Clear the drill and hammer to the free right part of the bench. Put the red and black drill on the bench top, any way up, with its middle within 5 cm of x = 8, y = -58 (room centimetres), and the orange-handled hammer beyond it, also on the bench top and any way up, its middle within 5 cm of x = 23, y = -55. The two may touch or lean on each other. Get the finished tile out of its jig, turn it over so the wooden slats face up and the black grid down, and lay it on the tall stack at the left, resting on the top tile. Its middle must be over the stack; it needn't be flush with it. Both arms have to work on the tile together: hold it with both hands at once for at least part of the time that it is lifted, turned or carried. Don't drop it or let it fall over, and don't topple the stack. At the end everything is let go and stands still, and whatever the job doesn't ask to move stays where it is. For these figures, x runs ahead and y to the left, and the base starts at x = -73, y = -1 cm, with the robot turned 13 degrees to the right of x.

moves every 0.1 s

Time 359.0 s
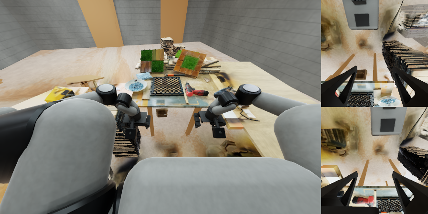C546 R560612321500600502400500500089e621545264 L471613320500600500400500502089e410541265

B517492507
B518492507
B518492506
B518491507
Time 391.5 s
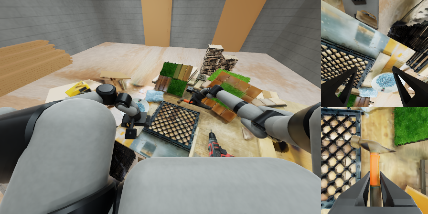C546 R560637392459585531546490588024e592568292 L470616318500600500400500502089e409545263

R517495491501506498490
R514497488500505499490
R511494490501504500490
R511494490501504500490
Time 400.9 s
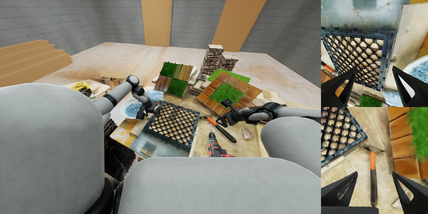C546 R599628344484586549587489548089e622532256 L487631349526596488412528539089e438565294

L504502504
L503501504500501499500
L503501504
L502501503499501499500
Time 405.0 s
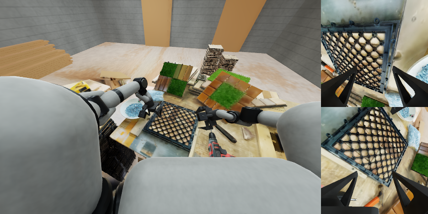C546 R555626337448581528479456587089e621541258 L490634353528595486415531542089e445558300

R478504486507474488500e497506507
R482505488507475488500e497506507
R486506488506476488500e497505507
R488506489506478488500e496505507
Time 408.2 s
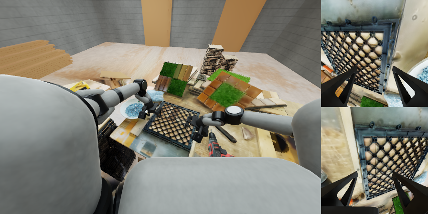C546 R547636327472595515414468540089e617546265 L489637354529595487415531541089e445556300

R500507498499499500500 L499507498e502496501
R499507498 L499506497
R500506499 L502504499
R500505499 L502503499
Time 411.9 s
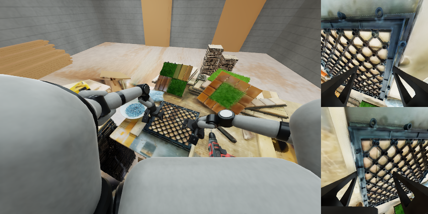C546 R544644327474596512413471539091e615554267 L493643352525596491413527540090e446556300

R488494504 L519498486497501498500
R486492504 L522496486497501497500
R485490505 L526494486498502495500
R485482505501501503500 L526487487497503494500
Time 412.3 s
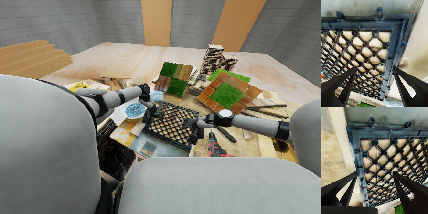C546 R544644327475596511413473541091e615554268 L493643351522597492411523539091e445554300

R485475505502500503500 L527481487496503493500
R485469505502499504500 L527477488496503493500
R486467506502500505500 L527475488497503493500
R484469506503500505500 L526477490498503494500
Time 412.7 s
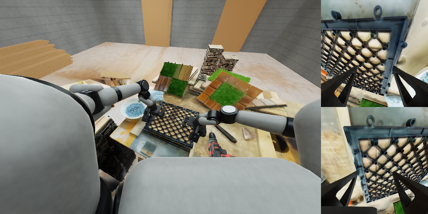C546 R545637326477597511413475542092e616549267 L493637350522597491411524539091e443551300

R483471506503499505500 L525479491497503494500
R483478506503499505500 L525486491497503493500
R483484505503499505500 L525492489497503493500
R483488505502499505500 L525494489497503493500
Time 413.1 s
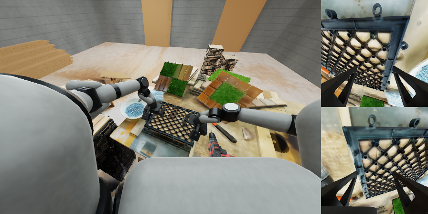C546 R545634327477597511413474542092e616547267 L493633351522597492411523539091e443549300

R483488505502499505500 L525494488497503493500
R483488505502499505500 L525494489497503493500
R483488505503499505500 L525495489496503493500
R483488506503499505500 L525495489497503493500
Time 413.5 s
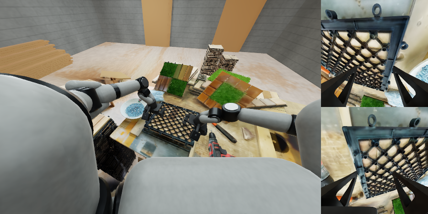C546 R545634326477597511413475542092e616547267 L493633350522597491411524539091e443548299

R483488506503499505500 L525495489497503494500
R483488506503499505500 L525495489497503494500 B496501500
R483488506503499505500 L525495489497503494500 B491503500
R483488506503499505500 L525495490497503493500 B487505500
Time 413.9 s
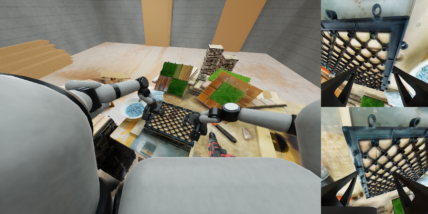C546 R545634326477597511413475542092e616547266 L493633350522597491411524539091e443548299

R483488506503499505500 L525495490497503493500 B484506500
R483488506503499505500 L525495490497503493500 B483507500
R483488505503499505500 L525495489497503494500 B483507500
R483488506503499505500 L525496489497503494500 B482507500
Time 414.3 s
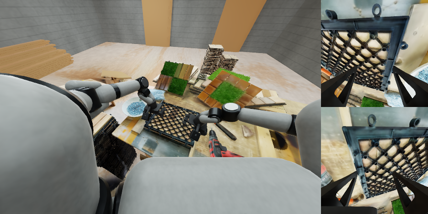C547 R545635327477597511413475542092e616548267 L494634351522597491411524539091e443549300

R483488506503499505500 L525495490497503493500 B482507500
R483488506503499505500 L525495490497503493500 B482507499
R483488506503499505500 L525495490497503493500 B482507500
R483488506503499505500 L525495489497503494500 B482507500
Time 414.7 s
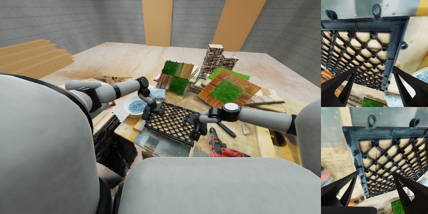C547 R546632325477597511413475542092e617545266 L495632349522597491411524539091e444547299

R483488506503499505500 L525496489497503494500 B482507500
R483488505503499505500 L525495490497503493500 B483508500
R483488505503499505500 L525495490497503493500 B483508500
R483488506503499505500 L526495489497503493500 B483508500
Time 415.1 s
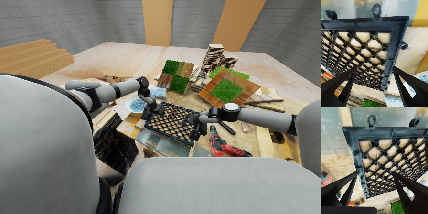C546 R549629327477597511413475541092e620542268 L497628351522597492411523539091e447543300

R484488506503499505500 L526496489497503494500 B483507500
R483488506503499505500 L525495489497503493500 B482507500
R483488506503499505500 L525495489497503493500 B482507500
R484488506503499505500 L526495489497503493500 B482507500
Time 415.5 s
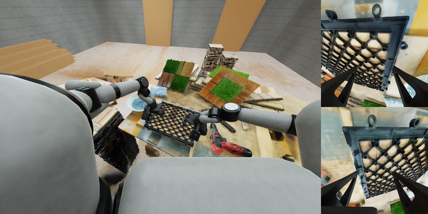C546 R549632326477597510412475540092e622546268 L497632349522597492410523537091e448547297

R484488506503499505500 L525495489496503493500 B482508500
R483488506503499505500 L525495489496503493500 B482508500
R483488506503499505500 L525496489497503493500 B483508500
R483488506503499505500 L525496488497503494500 B483507500
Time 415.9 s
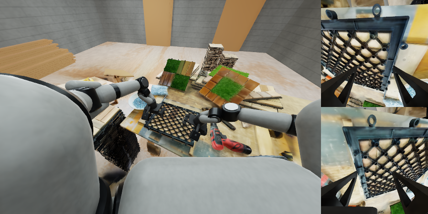C546 R550633327477597511413475542092e621546268 L498632351522597492411523539091e448547301

R484488506503499505500 L525496489497503494500 B483507500
R484488506503499505500 L525495489496503493500 B483507500
R483488506503499505500 L525495489497503493500 B482507500
R483488506503499505500 L525496489497503493500 B482507500
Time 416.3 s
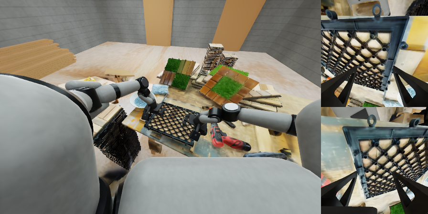C546 R540632324477597511413475541092e611545265 L488631348522597492411523539091e438546297

R484488506503499505500 L526495489497503493500 B482507500
R484489506503499505500 L525495489496503494500 B482507500
R483488506503499505500 L525495489496503494500 B482508500
R483488506503499505500 L525495489497503493500 B482508500
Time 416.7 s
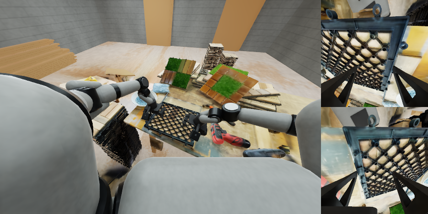C546 R543634327477597511413475542092e614547267 L492633351522597491411523540091e442548301

R484489506503499505500 L525495489497503493500 B482508500
R484488506503499505500 L525495489497503493500 B483507500
R484488506503499505500 L526495489497503493500 B483507500
R483488505503499505500 L525495489497503493500 B483507500
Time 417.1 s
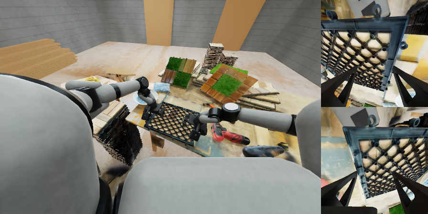C546 R548633327477597511413475541092e619546267 L496632350522597491411523539091e446547300

R483488506503499505500 L525495489497503493500 B482507500
R484488506503499505500 L525495489497503493500 B482507500
R483488506503499505500 L525496489496503493500 B482507500
R484489506503499505500 L525496489496503493500 B482507500
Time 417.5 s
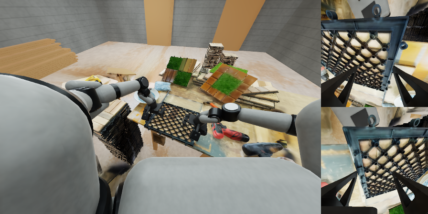C546 R544628331477597510412475540092e616542273 L492628354522597492410523538091e443543303

R484488506503499505500 L525496488497503494500 B482507500
R483488506503499505500 L525496487496503494500 B483507500
R483488506503499505500 L525495489497503493500 B483507500
R483488506503499505500 L525495490497503493500 B483507500
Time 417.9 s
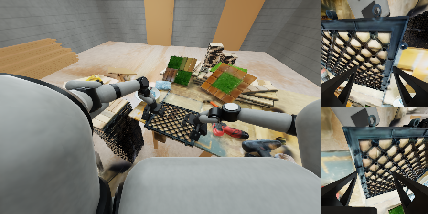C547 R543633324477597511412475541092e615547265 L492633347522597492411523539091e442548296

R484489506503499505500 L525495489497503493500 B487505500
R484488506503499505500 L525495489497503493500 B491503500
R484488506503499505500 L525495489496503493500 B495502500
R483489506503499505500 L525495489496503493500
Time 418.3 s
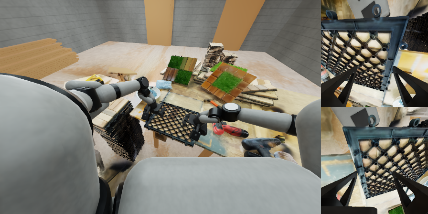C547 R546632326477597511413475541092e618546267 L494632350522597492411523539091e444547299

R483488506503499505500 L525496488496503493500
R483488506503499505500 L525496488497503494500
R484489506503499505500 L525496488497503494500
R483493506503499505500 L526499490497503493500
R483497506503499505500 L525504489497503493500
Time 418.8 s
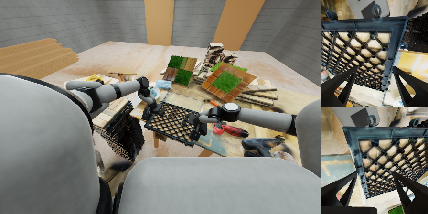C547 R546633326477597511412475541092e617546267 L495633349521597491411523540091e444548299

R483502505502499505500 L525509488496503493500
R482504505502499506500 L524512489496502493500
R481505505503499506500 L524512490497502494500
R481499505503499506500 L524506490497502494500
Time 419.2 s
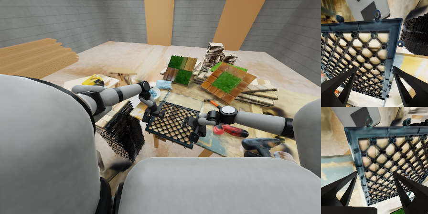C547 R547638326478597511412475542092e617549267 L495638349521597490411523540091e446551299

R481498504502499506500 L524506490497502493500
R481500505503499506500 L524508491497502493500
R482500505503499506500 L524508490497502494500
R482499504502499506500 L524505490497502494500
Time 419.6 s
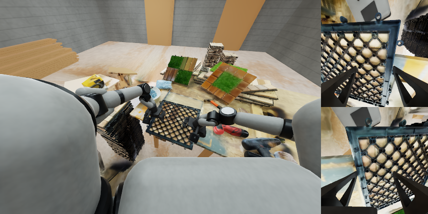C547 R547640327478597511412475541092e617550267 L495641349522597490412524540091e447553299

R500500500500500500500 L500500500500500500500 B500500500
R500500500 L500500500
R497495500 L503499500
R497495500 L504500498
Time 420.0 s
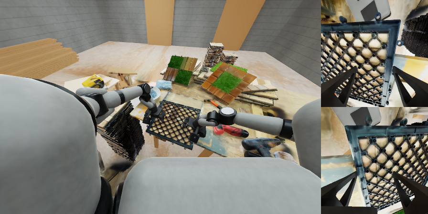C547 R548640327478597511412476541091e617550267 L495641349522597490412524540090e447553299

R497496500 L505500497
R498496500 L504500498
R498496500 L504500498
R499497499500500501477 L502500499500501499477
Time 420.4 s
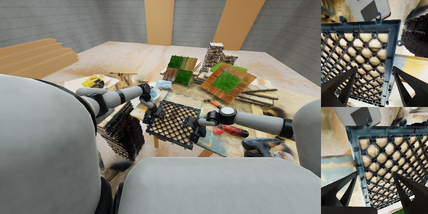C547 R548640327479597511412476542086e617550267 L494641349521597491411523540085e447553299

R502498498500500501477 L500500501500500499477
R501496498501500502488 L500498501499500498488
R500494498501500503500 L501498499498501497500
R501481498 L500485500
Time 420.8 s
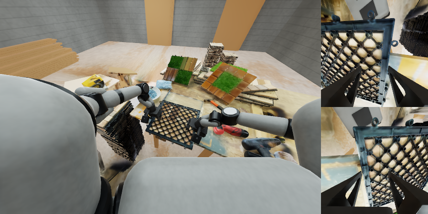C547 R550638325478597511413476542067e618547266 L493640350522597491411524539067e446552299

R503469499 L499472500
R509459502500500503500 L499465494500498497500
R520459503499501505500 L497463495503496496500
R521471504499502506500 L490481493503495497500
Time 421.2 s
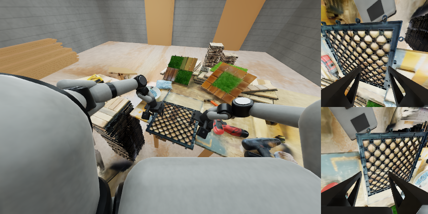C547 R551623325470595510414469541067e619536263 L496626348531595492413531538067e440545297

R519485504499502505500 L489495494502495498500
R515492502498502505500 L493501492501495498500
R516492502498502505500 L497501490501495497500
R517492503498502505500 L497500490502496497500
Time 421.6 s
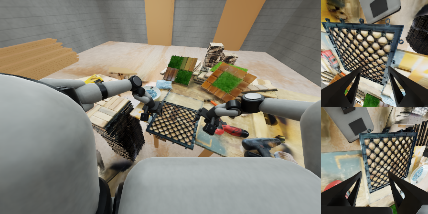C547 R556618325462592507418463543067e620532260 L495624346536593497412535533067e434542292

R516491503498502505500 L493501491502496497500
R512494502499501503500 L494502493500497498500
R512494503500501503500 L496502493500496498500
R512492503499502505500 L499501491501496497500
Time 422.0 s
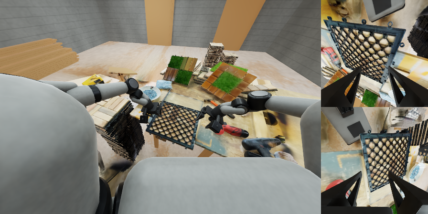C547 R559615326456590505421458544067e620530259 L495623344540592502412538529067e430541289

R516490503498502505500 L497501489501496496500
R516490503498502505500 L495502490501495496500
R515490504499502506500 L496501489501495496500
R515490503499502506500 L497500489500496496500
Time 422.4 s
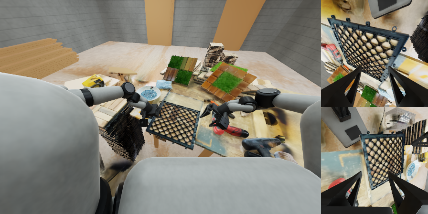C547 R563611327448585504425452546067e620528259 L495623341545589507413542525067e426540284

R512495501499502503500 L497501492500497497500
R512495501499502503500 L497501493500497498500
R512492502498501505500 L499501490501497496500
R516491503498502505500 L498500489501496496500
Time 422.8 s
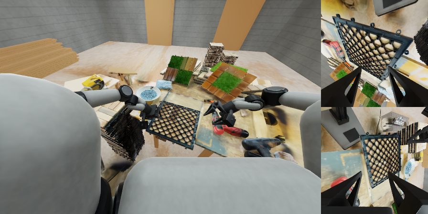C547 R567607327443582503429449548067e621527258 L495622339550586510414547522067e423539280

R514491502498502506500 L496502489501495496500
R513491502498502506500 L496501491501495496500
R514492503498502506500 L497500490501496496500
R510496501499501504500 L497501492500497498500
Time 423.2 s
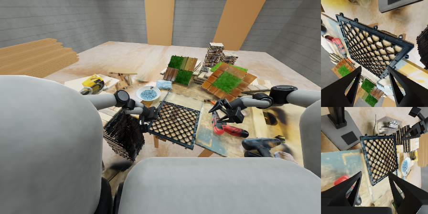C547 R572603328437577502434444550067e621527259 L495621336554583515416551518067e420538276

R509496501499501504500 L498501492500497497500
R510493500498501505500 L499500491501496496500
R513492503498502506500 L498501488501496496500
R513493502498501506500 L497501489501496496500
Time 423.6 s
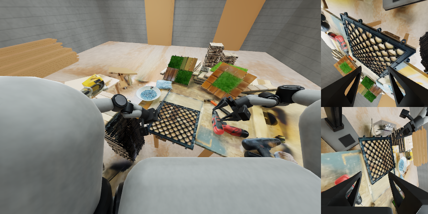C547 R576599329430572501439440551067e621528259 L495620333558579520418556514067e418537272

R512494501498501505500 L497500490501496496500
R512494500498501505500 L498501490501496496500
R508496500498501503500 L498502492501497498500
R508498501498501503500 L498501489501496497500
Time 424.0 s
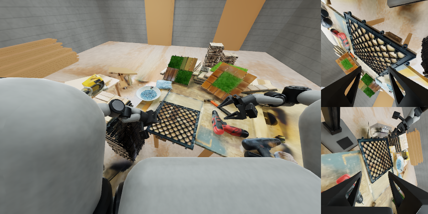C547 R579596329425567501444437553067e621530260 L496620330561575525421560511067e416536268

R509496500498500504500 L498498487502494494500
R511495501498501504500 L497499483502493492500
R508496501499501503500 L496501486502494495500
R504499500 L498501486502494494500
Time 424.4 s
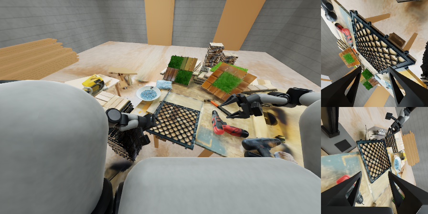C547 R582594330422562500448434555067e620531262 L496619326565568533427568506067e414534263

R502501499 L501500486503492492500
R502502499 L500503484502492492500
R502502500 L502507486502492492500
R502502499 L504510491503492492500
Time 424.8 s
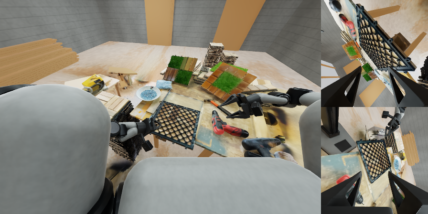C547 R582594330422562500448434555067e620531262 L496620322568558545435576501067e413536260

R502502499 L507513489503493491500
L505509491502496494500
L507509492501496495500
L506510494503493493500
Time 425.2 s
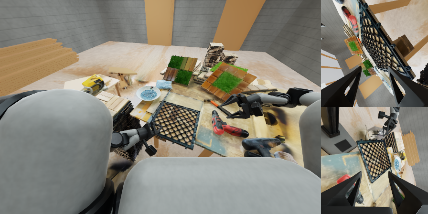C547 R582594329422562500448435555067e620532262 L499622320569549554443582499067e413542259

L509512491503493491500
L506513489500496494500
L506510492501495494500
L506511493503493493500
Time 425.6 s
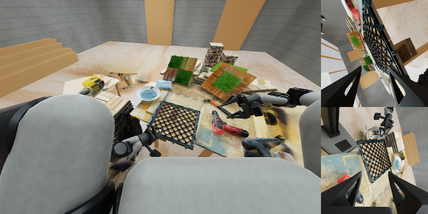C547 R582594329422562500448435555067e620532262 L501626318568540562452588497067e414550259

L508513490503493492500
L507511490501496494500e501525490
L507510492501496494500e502526488
L507511492502493493500
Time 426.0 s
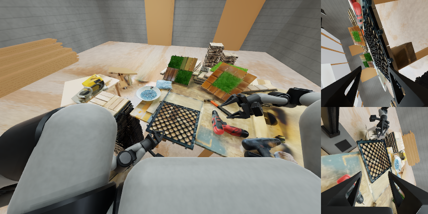C547 R582594329422562500448435555067e620532262 L503630316565531569461592496067e415561256

L508512489503492491500
L508510491502496493500
L505509494502495494500
L505508496503493493500e507533468
